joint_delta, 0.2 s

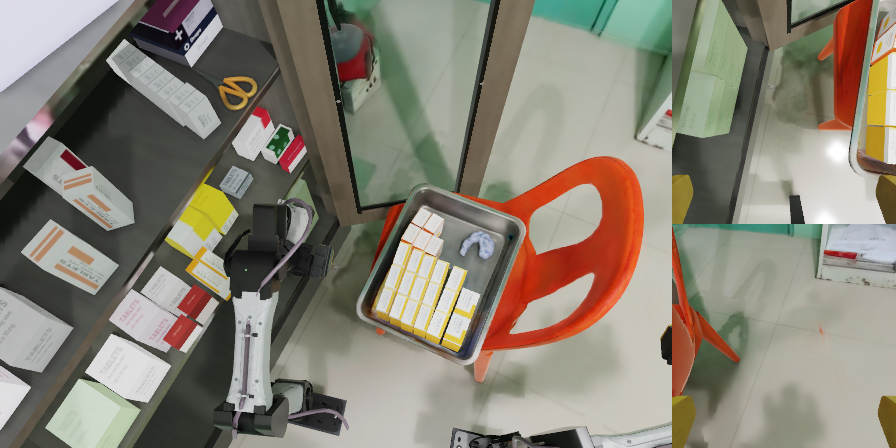R joints -64 91 94 -61 -49 -48, 275 -498 299, 84 3 -54, 2 -100 -3, 94. L joints 8 78 98 -82 6 10, 288 254 298, 47 -3 -88, -5 -100 1, 94. Camera -19 -5 1251, 36 19 -91, 23 -97 -11

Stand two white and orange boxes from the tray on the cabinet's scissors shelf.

L426532484542471447500
